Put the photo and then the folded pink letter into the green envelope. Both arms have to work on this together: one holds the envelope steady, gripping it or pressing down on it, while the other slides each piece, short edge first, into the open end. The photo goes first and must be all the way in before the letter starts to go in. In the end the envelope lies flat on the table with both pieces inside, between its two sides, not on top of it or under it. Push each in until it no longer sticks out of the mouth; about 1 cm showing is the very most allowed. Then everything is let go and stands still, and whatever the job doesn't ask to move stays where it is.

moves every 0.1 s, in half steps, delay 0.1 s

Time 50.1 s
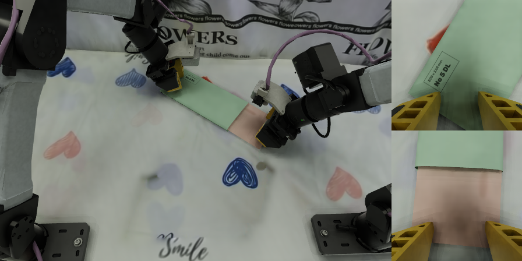C557 R542630336457586526553501585060 L491629372549587497491501400043

R500472500473550507500 L489520493497498509500
R498470501459578511500 L491520490497500509500
R496468506452602515506 L489518493497498509500
R498470507451616516506 L489520491497498509500
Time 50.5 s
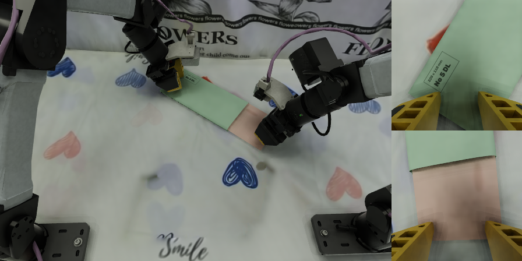C557 R543629334462590521571513569061 L491629372549587497491501400043

R499474504450624514507 L491520492497498509500
R499480503449628512500 L489520493497498509500
R499486504451630512506 L489520491497498509500
R501492504452632509500 L491520492497498509500
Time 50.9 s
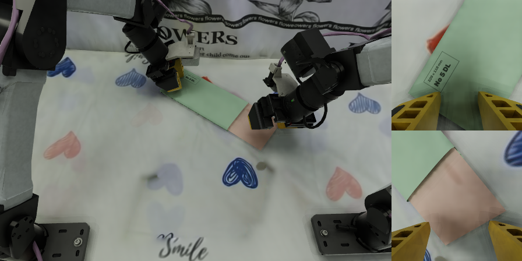C557 R542626334470594518595528514069 L491629372549587497491501400043

R503496503460620507505 L489520491497498509500
R501494504468606504500 L489520491497498509500
R501494502482572504500 L489520491497498509500
R501494502492544502500 L489520493497498509500
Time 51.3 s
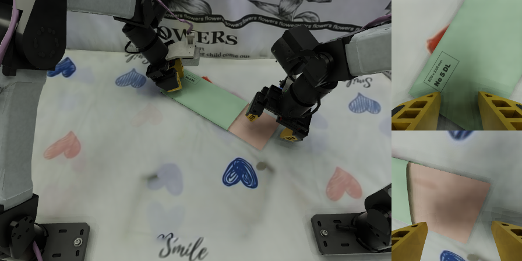C557 R543627333477597512586526456075 L491629372549587497491501400043

R499496504499522503500 L489520491497498509500
R498500507503510501500 L489520491497498509500
R498502507 L489520491497498509500
R498506507 L489520491497498509500
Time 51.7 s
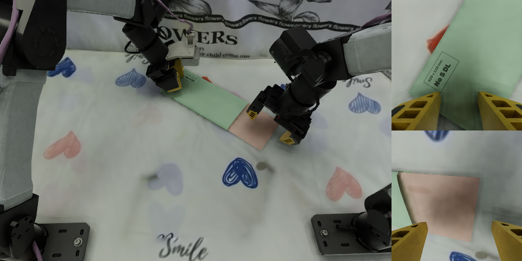C557 R543627333479597512579524444075 L491629372549587497491501400043

R498508507 L489520491497498509500
R498508507 L489520491497498509500
R496506508 L489520493497498509500
R496506508 L489520493497498509500
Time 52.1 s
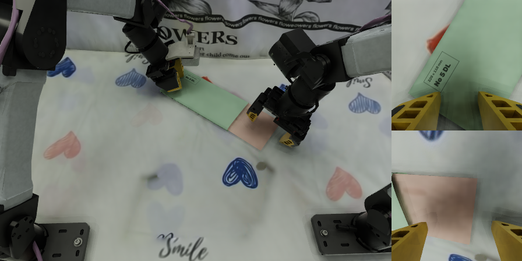C557 R543628333479597511579523443075 L491629372549587497491501400043

R495508510 L489520491497498509500
R495508510 L489518493497498509500
R495504510 L489518493497498509500
R495504510 L489520491497498509500
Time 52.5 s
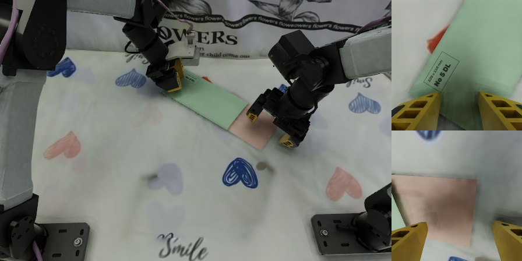C557 R543629333479597511579523443075 L491629372549587497491501400043

R495504510 L489520493497498509500
R495504510 L489518491497498509500
R495504510 L489520491497498509500
R495504510 L489520491497498509500
R495504510 L489520491497498509500
R495504510 L489520493497498509500
R500496506 L489520491497498509500
R503490503 L489520491497498509500
R502490506 L489520491497498509500
R498490507 L489518493497498509500
R494492508 L489520493497498509500
R493492511 L489520491497498509500
R488494514 L489520491497498509500
R483496518 L489518491497498509500
R478494522 L489520493497498509500
R474494525504500505500 L489520493497498509500
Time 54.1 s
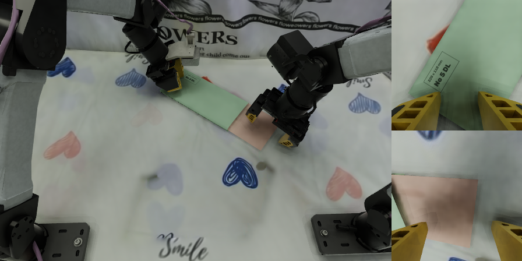C557 R543629333481597512579523443075 L491629372550587497491501400043

R471494526506500504500 L489518491497498509500
R471494526506500504500 L489520491497498509500
R467494528506498506500 L489520491497498509500
R469494527506498506500 L489520491497498509500
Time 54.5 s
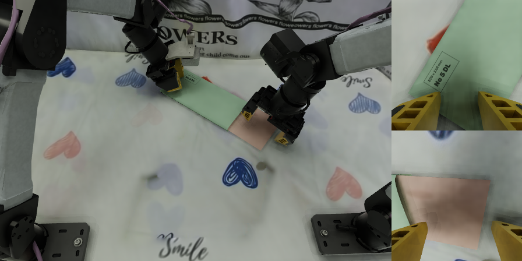C557 R541630335481598511579522443075 L491629372550587497491501400043

R469494529506498506500 L489520491497498509500
R467494528506498506500 L489520491497498509500
R467494529506500506500 L489520493497498509500
R465492528506500506500 L489520491497498509500
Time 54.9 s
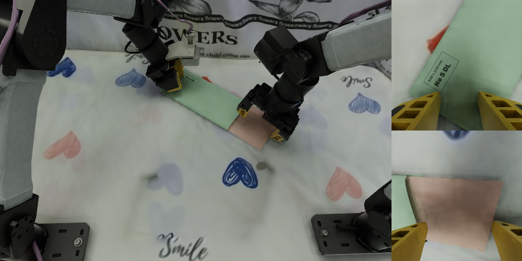C557 R538630337482598511579522443075 L491629372550587497491501400043

R465492528506500506500 L489520491497498509500
R465492528504498507500 L489520491497498509500
R467492528504498507500 L489520491497498509500
R467492528504498507500 L489520491497498509500
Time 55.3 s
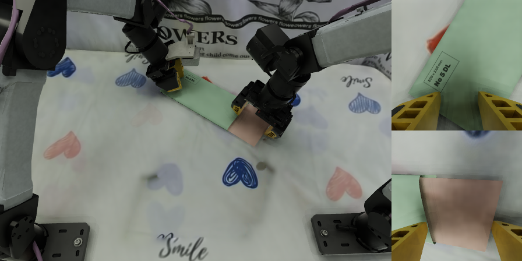C557 R535629339481598512579522443075 L491629372550587497491501400043

R463492529504498507500 L489520491497498509500
R459490530504498505500 L489520491497498509500
R456490533504500505500 L489520491497498509500
R451488537506500506500 L489520491497498509500
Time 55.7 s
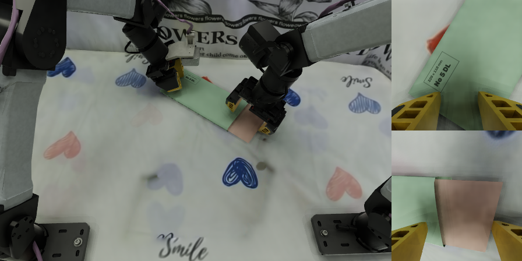C557 R532630342482598511579521443075 L491629372550587497491501400043

R451488537506500506500 L489520491497498509500
R446486541508498510500 L489520491497498509500
R443486544508498512500 L489520491497498509500
R450488539507498508500 L489520491495500510500
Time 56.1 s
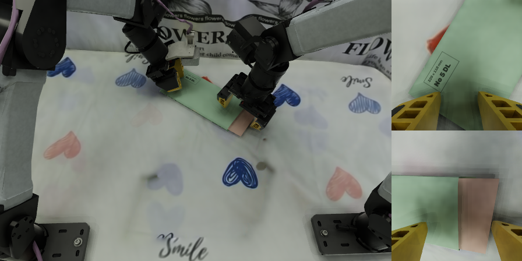C557 R527630345482598511579521443075 L491629372550587497491501400043

R457488531504500507500 L489520491495498510500
R464488524504500505500 L489518491497498509500
R472490517 L489520491497500509500
R480492515 L489520491497498509500
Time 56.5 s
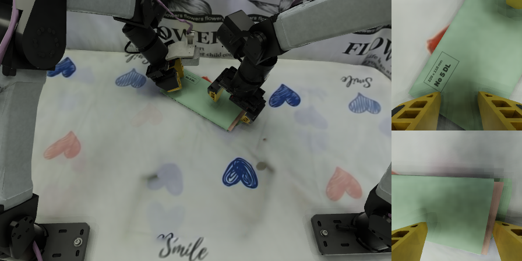C557 R521629349480597513579523443075 L491629372550587497491501400043

R485492511 L489520491497498509500
R489492510 L489520491495498510500
R490492509 L489520491495498510500
R490492508 L489520491497500509500
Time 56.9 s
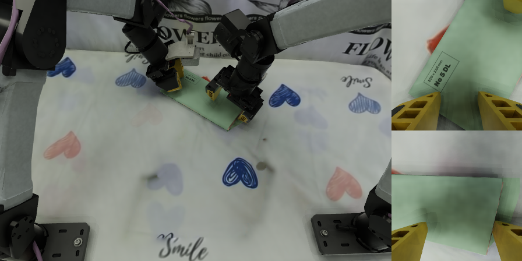C557 R521629350480597513579523443075 L491629372550587497491501400043

R490492508 L489518491497500509500
R490492508 L489520491495498510500
R490492508 L489520491497498509500
R494494506 L489518491497498509500
R497496503 L489520491495500510500
R497496503 L489518493497498509500
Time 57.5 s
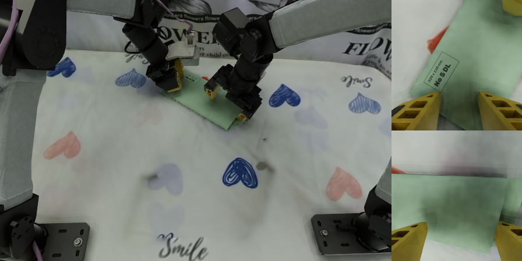C557 R520629350480597513579524443075 L491629372550587497491501400043

R497496503 L489518491497498509500
R497496503 L489520491497498509500
R497496503 L489520491495498510500
R497496503 L489520491497498509500
R497496503 L489520491497500509500
R497498503 L489520491497498509500
R497498503 L489520491497498509500
R497498503 L489520491497498509500
R497498503 L489520491495498510500
R497498503 L489520491497498509500
R497498503 L489520491497498509500
R497498503 L489520491495500510500
R499498503 L489520491497498509500
R497498503 L489520491497498509500
R499498503 L489520491497498509500
R511496494 L489520491497500509500
R523496486 L489520491495498510500
R534492476 L492514494497498509500
R544488467 L494510496497498509500
R548474466 L495504497497498509500
R546466468 L496496499497498509500
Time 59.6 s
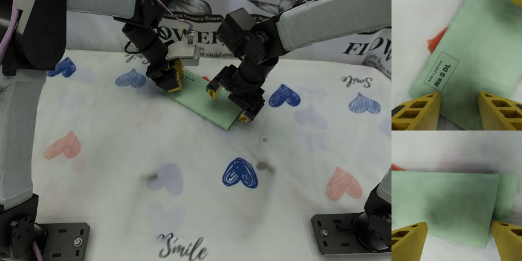C557 R521627349477596515578527444075 L491629372550587496491501400043

R541454470494498496500 L497482499497500509500
R539448466492498494500 L496466499497498509500
R553444449489498493507 L494452494499498509504
R564438437491498492507 L490436489500498506500
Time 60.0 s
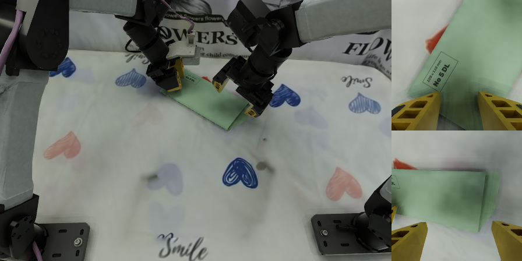C557 R524619348476595517578530444077 L491629372548588494491498400043

R578436422491498492513 L484420482503498503520
R588440408489498491509 L480400477507498502518
R583466412486498488508 L473384469511498501526
R571484422483498487500 L469378464513498500517
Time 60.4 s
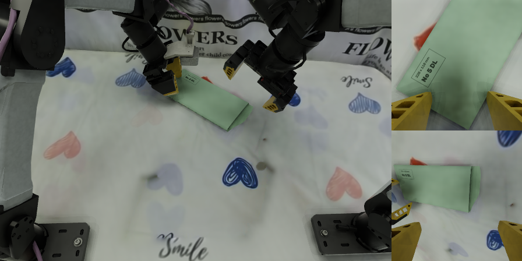C557 R530605342473594521577534445091 L489626367546588490491493401067

R552506439483498487500 L471392467513500500519
R541520451483498487500 L472408473511500501511
R533522460486498488500 L477428482509498501510
R531520465486498490500 L477438487509498501505
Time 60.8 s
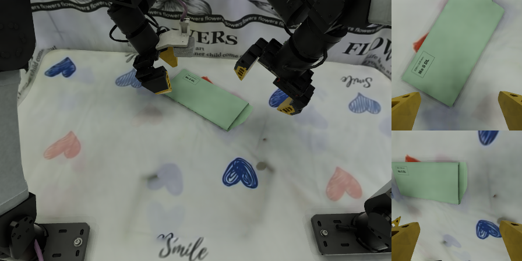C557 R534602338475595519577531445093 L486615362546588491490495401091

R527520468489500491500 L481446494509498501500
R528518470489500491500 L485448501511498501500
R524514476491500492500 L489450504510496499500
R516506484494500496500 L489450506512496498500
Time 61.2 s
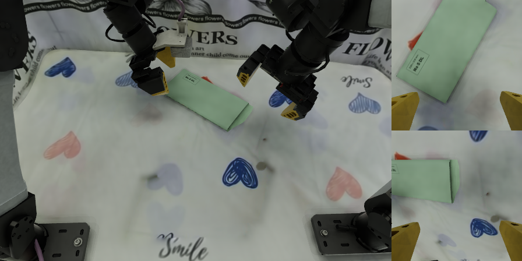C557 R536604335477596515578527444093 L485614360545588489490493401094

R508502493 L489450506512496498500
R503502497 L490450508512496498500
L492454509512498498500
L496468506508498499500
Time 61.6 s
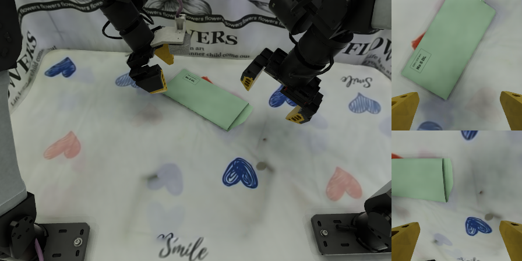C557 R538604333479597513579525444093 L484610360546588492491496401094

L497486503
L499496504
L501500504
L501498504
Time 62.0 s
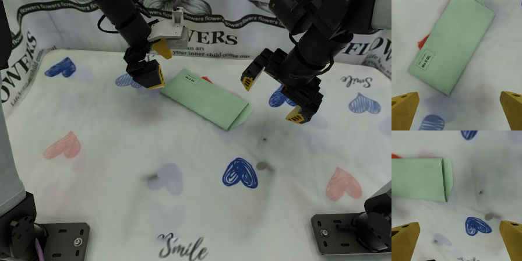C557 R538604333479597513579525444093 L483608360546589494491498400094

L503498503
L503498503
L501500504
hold
hold
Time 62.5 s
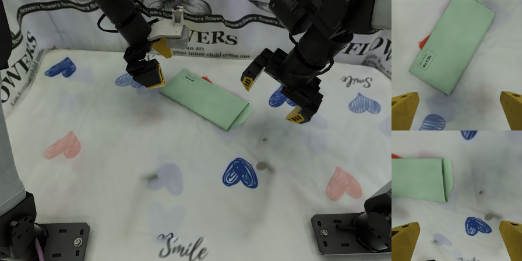C557 R538604333479597513579525444093 L484607360546589495491499400094

hold
hold
hold
hold
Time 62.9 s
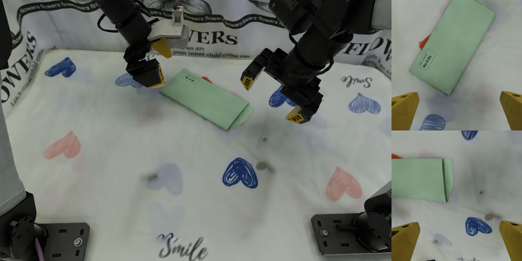C557 R538604333479597513579525444093 L484607360546589495491499400094

hold
hold
hold
hold
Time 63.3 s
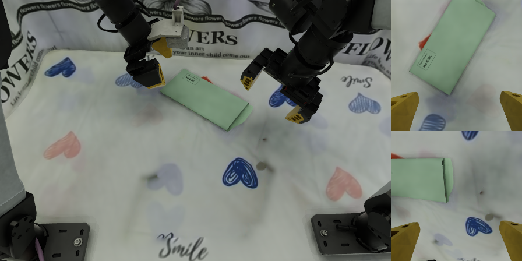C557 R538604333479597513579525444093 L484607360546589495491499400094

hold
hold
hold
hold
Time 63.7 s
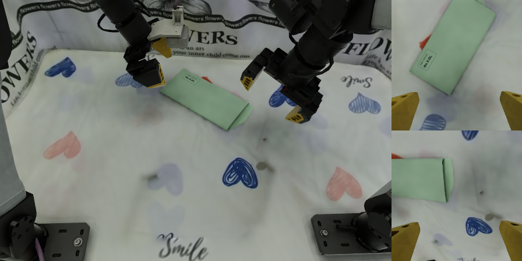C557 R538604333479597513579525444093 L484607360546589495491499400094

done
